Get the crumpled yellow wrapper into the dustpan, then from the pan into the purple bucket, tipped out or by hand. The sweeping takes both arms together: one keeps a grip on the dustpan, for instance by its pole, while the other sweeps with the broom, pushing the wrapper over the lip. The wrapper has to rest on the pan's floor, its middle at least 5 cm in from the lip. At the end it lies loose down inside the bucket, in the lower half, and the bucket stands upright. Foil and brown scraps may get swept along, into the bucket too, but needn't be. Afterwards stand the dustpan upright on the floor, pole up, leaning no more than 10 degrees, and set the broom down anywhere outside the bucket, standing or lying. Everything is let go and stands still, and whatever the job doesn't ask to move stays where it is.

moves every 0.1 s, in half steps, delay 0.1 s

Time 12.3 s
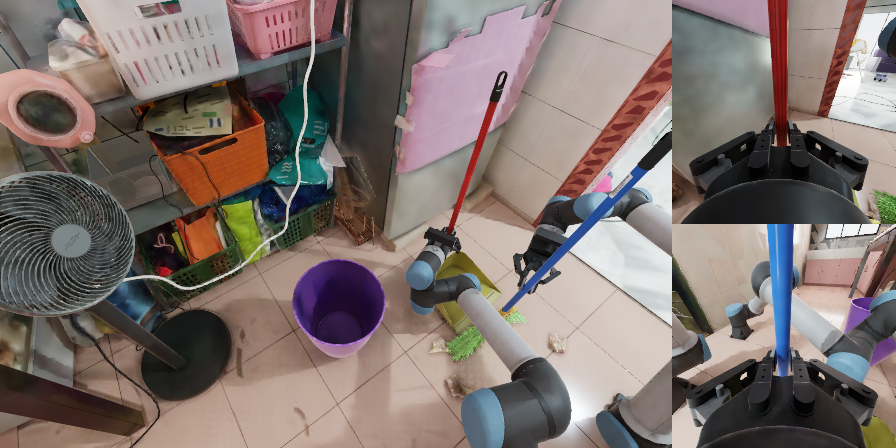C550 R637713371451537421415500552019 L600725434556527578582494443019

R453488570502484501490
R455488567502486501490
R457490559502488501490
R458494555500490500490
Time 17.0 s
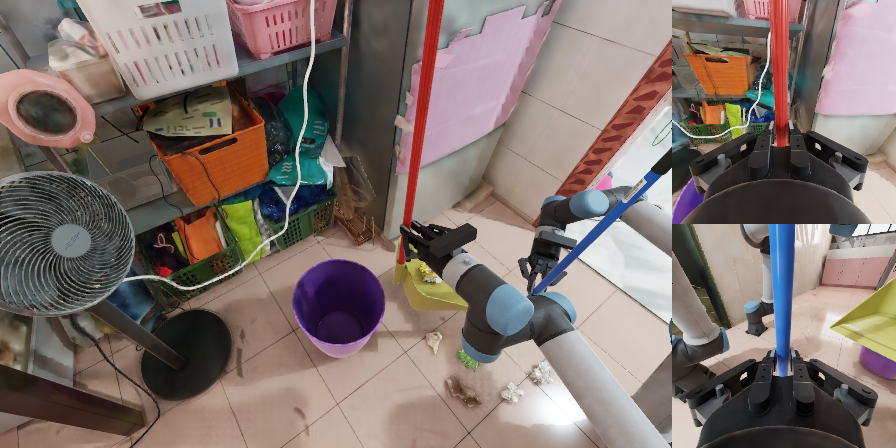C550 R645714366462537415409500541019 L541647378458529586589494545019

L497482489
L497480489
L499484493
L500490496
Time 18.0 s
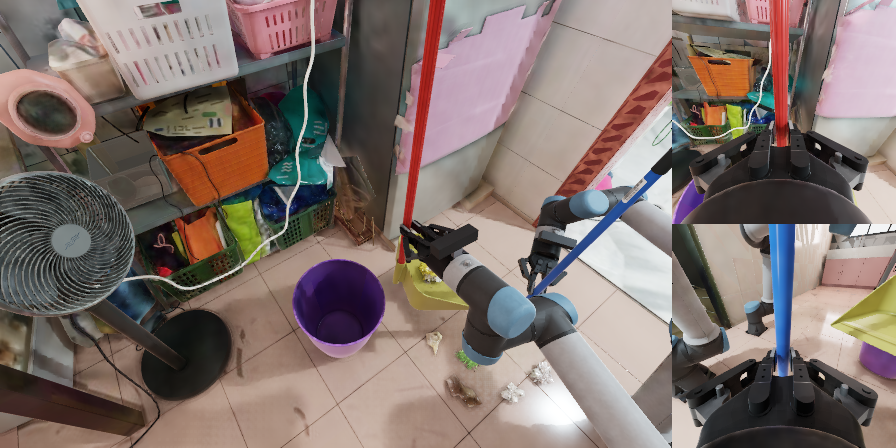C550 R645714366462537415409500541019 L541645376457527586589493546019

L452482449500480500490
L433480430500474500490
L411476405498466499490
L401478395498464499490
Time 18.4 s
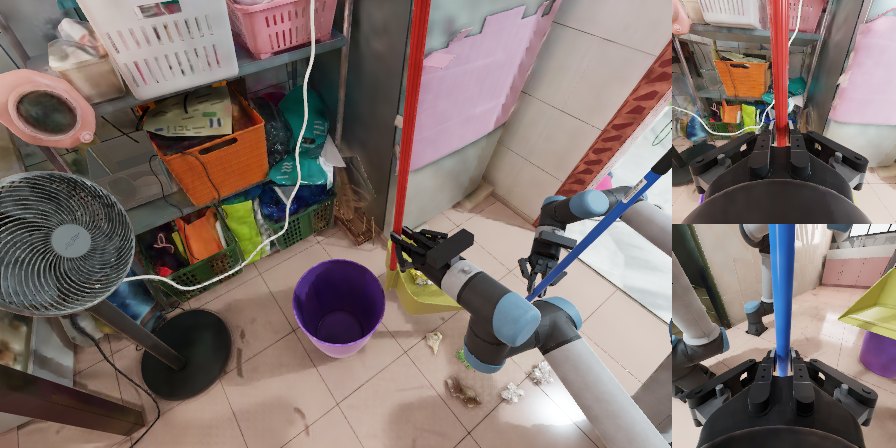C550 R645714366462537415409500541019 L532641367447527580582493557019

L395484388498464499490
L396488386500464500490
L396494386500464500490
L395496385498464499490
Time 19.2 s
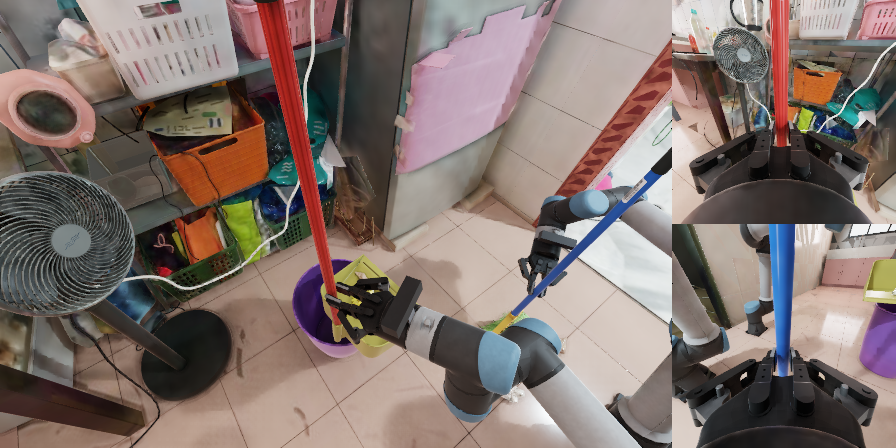C550 R645714366462537415409500541019 L495636327418527550550493586019

L396512391498468499490
L396514391498468499490
L426494433490472506490
L456470473480476512490
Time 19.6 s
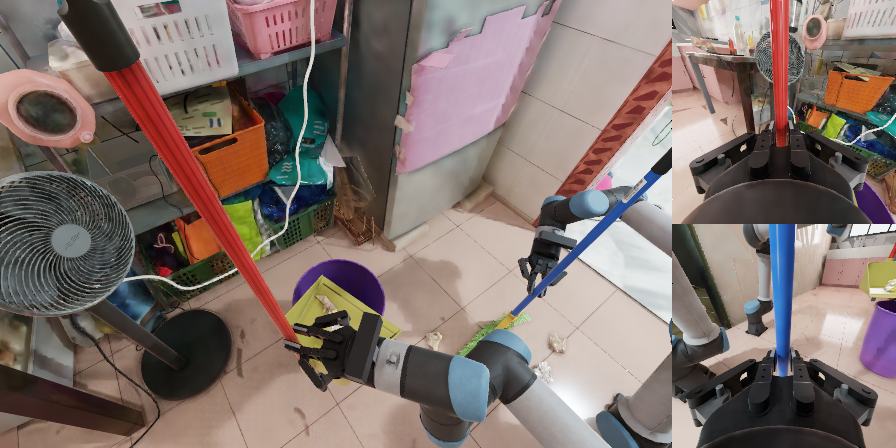C550 R645714366462537415409500541019 L477637307409527532532494595019

L506448537470488519490
L533444568468494519490
L556448596468500519490
L556454598468500519490
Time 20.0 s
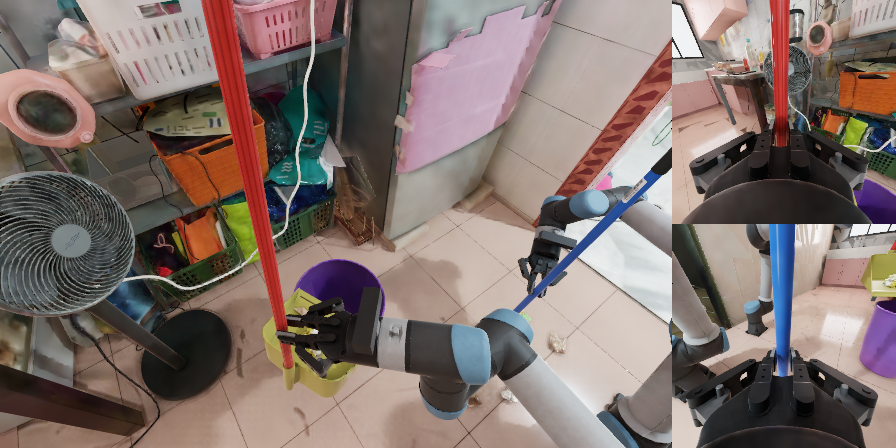C550 R645714366462537415409500541019 L478627312404521521523512596019

L557464599469500518490
L557466599469500518490
L559476600469500518490
L558480602469502518490
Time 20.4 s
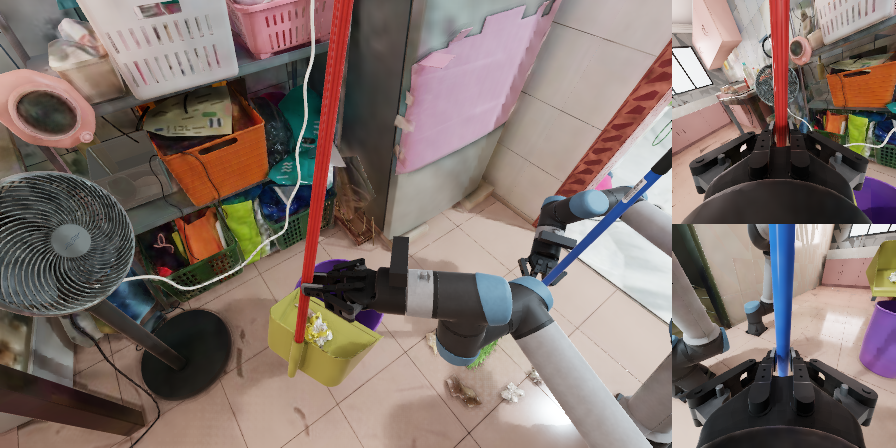C550 R645714366462537415409500541019 L488619328402513517520533592019

L554488593472500515490
L548492583475500514490
L536498561481500511490
L526502547487502509490
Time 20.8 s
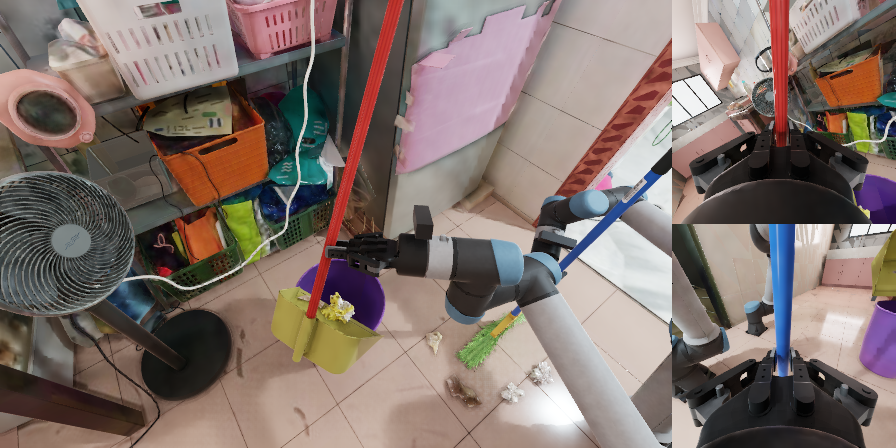C550 R645714366462537415409500541019 L497616343401506516517549586019

L511504526494500504490
L505506516
L501506507
L501506507
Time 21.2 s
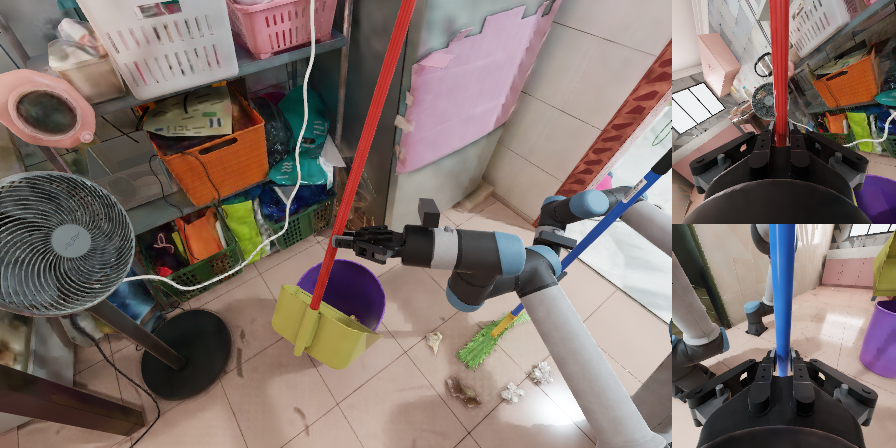C550 R645714366462537415409500541019 L500615347401504515515552584019

L501506507
L501506507
L502506505
L500504504
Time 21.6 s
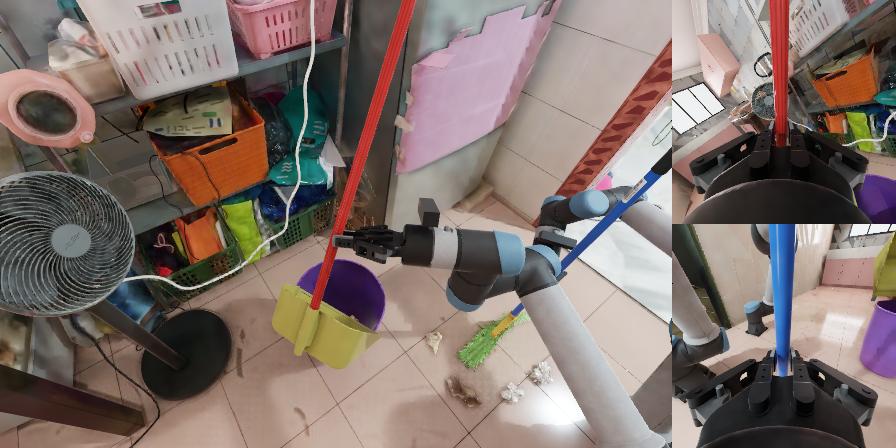C550 R645714366462537415409500541019 L500616347401504515515553584019

L501504503
hold
hold
hold
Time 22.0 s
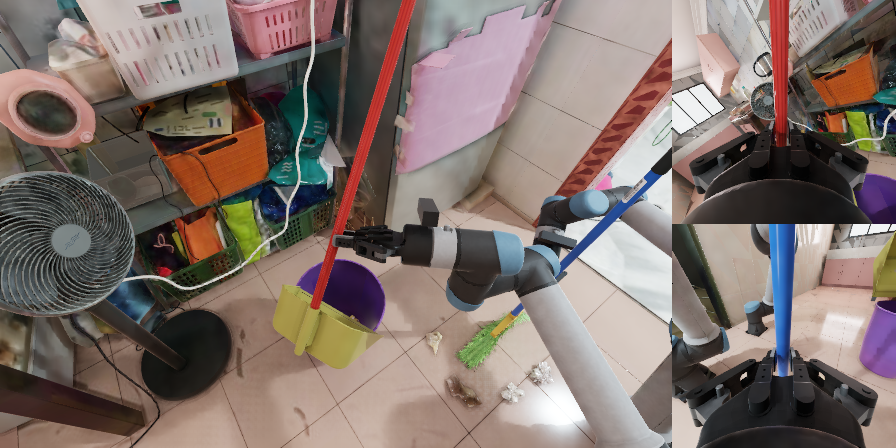C550 R645714366462537415409500541019 L500616348401504515515553583019

hold
L516498508504504497490
L533496515506510492490
L569500535513520484490
L595502551518526478490
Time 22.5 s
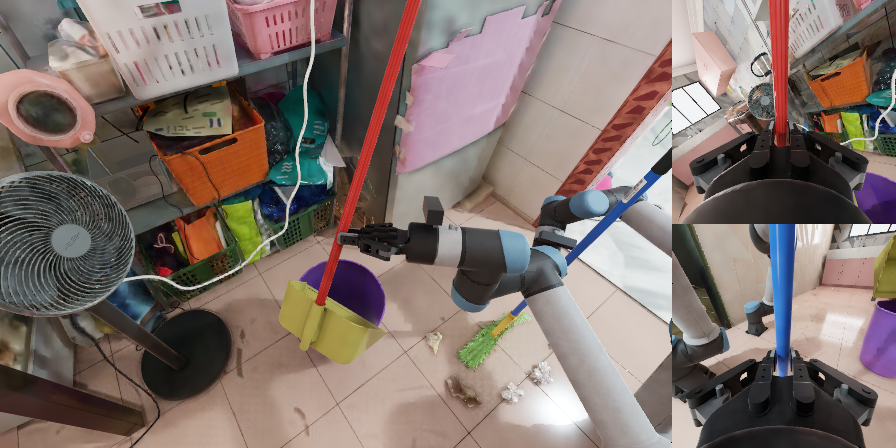C550 R645714366462537415409500541019 L503616350402507519520551584019

L617520569523532473490
L619532574524536470490
L613556578524536472490
L606568579524534472490
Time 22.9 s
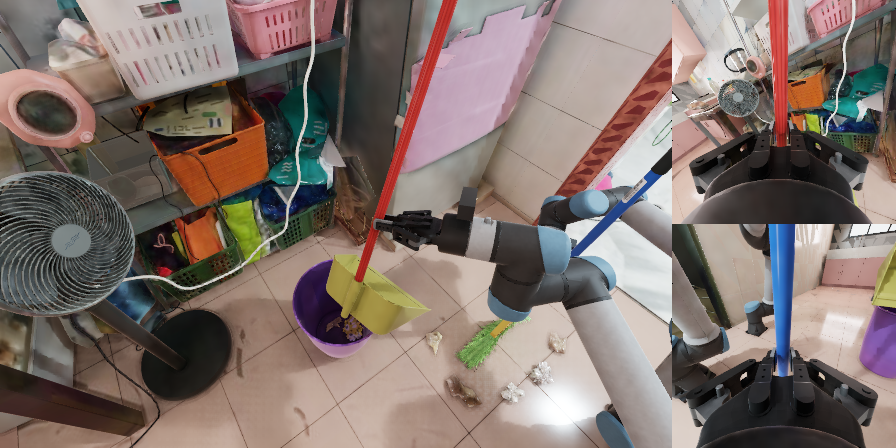C550 R645714366462537415409500541019 L521620360409517537540537584019

L591590576521528477490
L584598572519526476490
L569612562516522481490
L562618554516522481490
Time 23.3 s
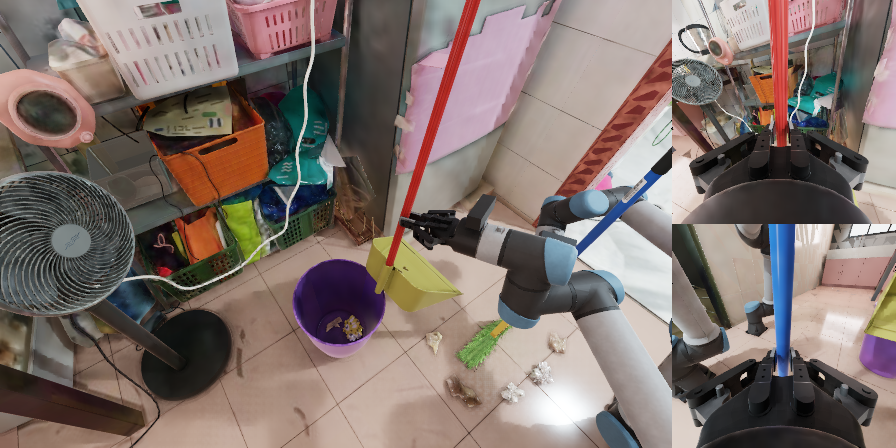C550 R645714366462537415409500541019 L540637376422525558562517577019

L546630542512518486490
L539636538511516488490
L526646529507512490490
L521648524507510490490
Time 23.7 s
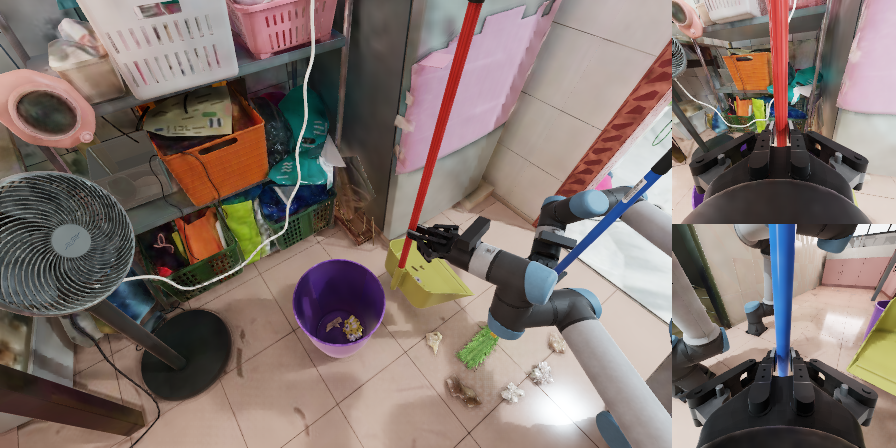C550 R645714366462537415409500541019 L548660384432527568571505570019

L517650520506508492490
L515650519506508492490
L514648516506508492490
L514644516505508491490
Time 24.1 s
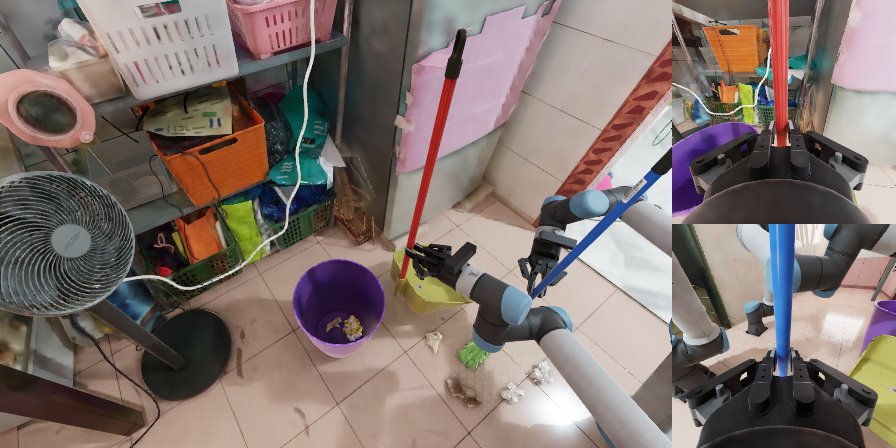C550 R645714366462537415409500541019 L551687387437527573575499566019

L511636514504506493490
L507630513503506495490
L504616506
L503606504
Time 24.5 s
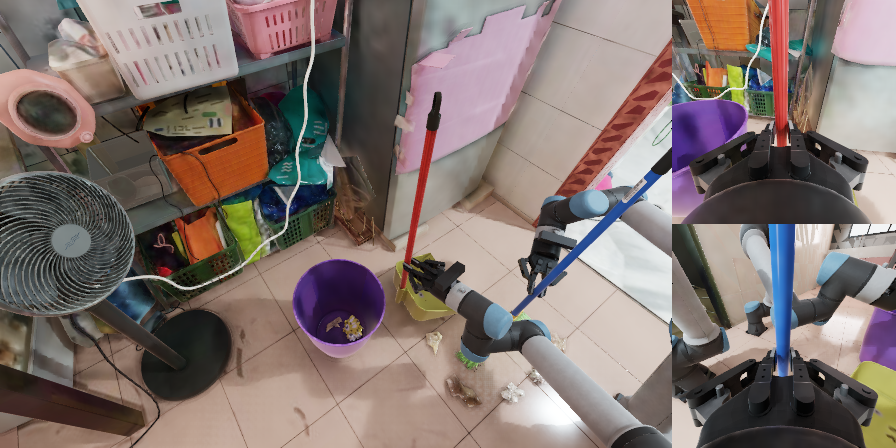C550 R645714366462537415409500541019 L554710390441528576578494562019

L499580502
L499562502
L498534499
L499522497
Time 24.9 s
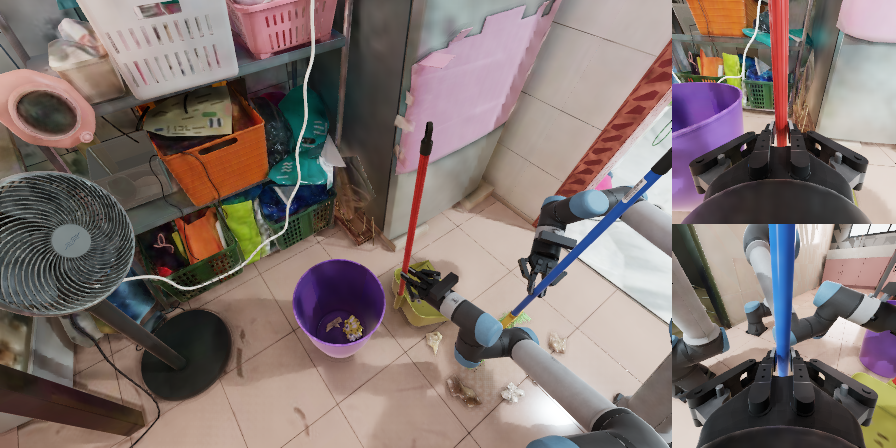C550 R645714366462537415409500541019 L554724390442528576578494562019

L498508499
L498506499
L498504499
L498504499
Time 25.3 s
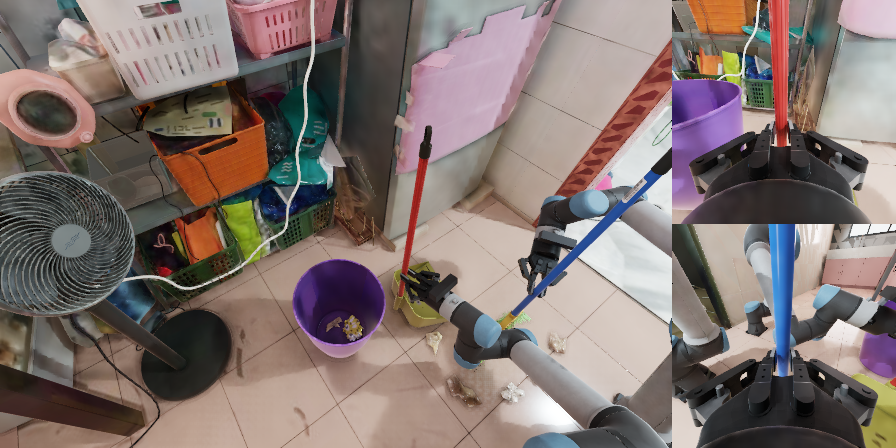C550 R645714366462537415409500541019 L554725390442528576578494562019

L498504499
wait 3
R499502502502498501540 L500502500500502500540
R499502502502498501540 L501502498500502500540
R499502502502498501540 L501500498500500500540
R499502502501500498540 L499500497500500500540
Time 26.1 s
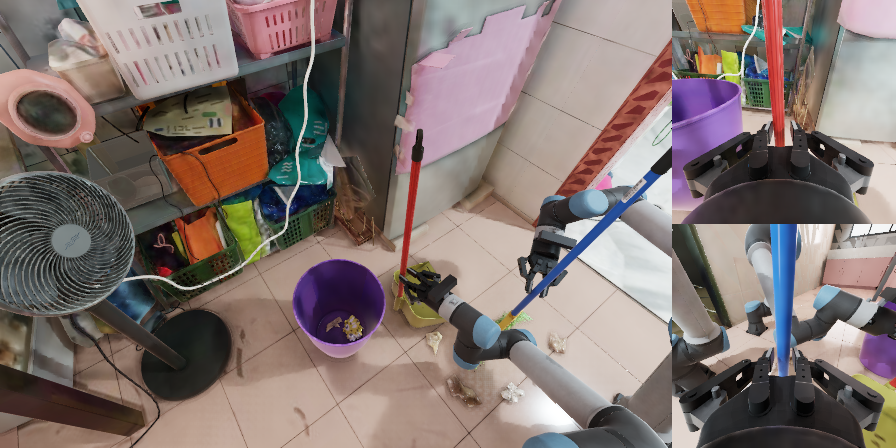C550 R645714367463537415408500540036 L554726390442528577579494562035

R506500514501500498540 L508498488500500500540
R511500526500500500530 L518498478500500500531
R524500555500500500518 L538498452500500500519
R533500575500500500505 L552496434502500501507
